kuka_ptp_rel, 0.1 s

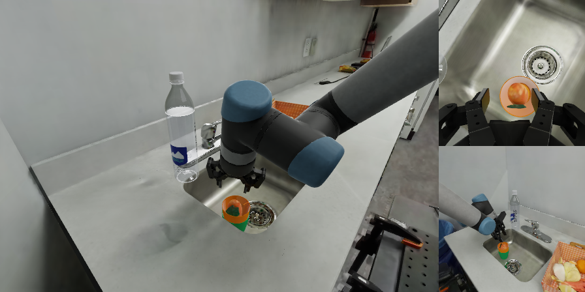R joints -175 -73 124 -157 -106 62, 524 106 178, 28 -26 -92, -85 -52 -11, 57. Camera 250 449 552, 59 -63 -50, -73 -68 -1

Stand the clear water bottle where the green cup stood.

PTP_REL {A1 0.39, A2 -0.67, A3 0.49, A4 -2.66, A5 -0.33, A6 -3.38}
GRIP(64.2)
